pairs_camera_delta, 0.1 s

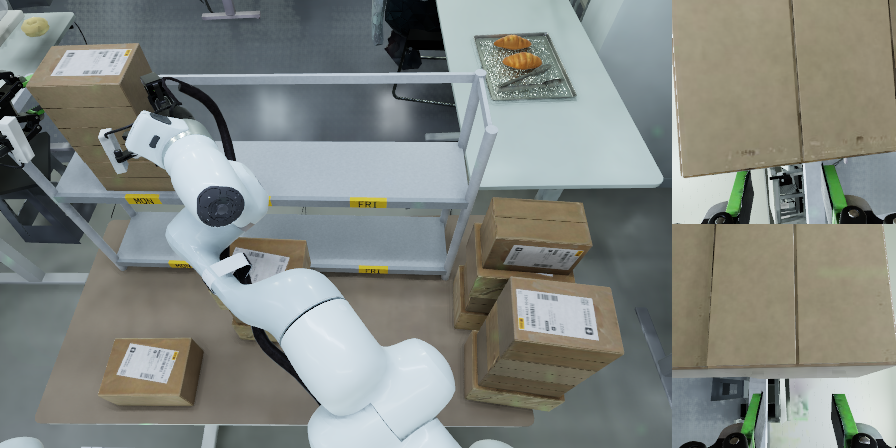R -340 -245 821, -53 -64 56, -5 -63 -77, 45. L -564 -250 837, 42 -60 68, 4 76 65, 46. Camera 1118, -6 -56 -82

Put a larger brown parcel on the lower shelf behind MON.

R: position x=+23 y=+21 z=+1 rotation rx=-2.1 ry=+0.3 rz=+0.5 grip=+1 | L: position x=-14 y=+24 z=+0 rotation rx=-1.7 ry=-1.3 rz=-0.8
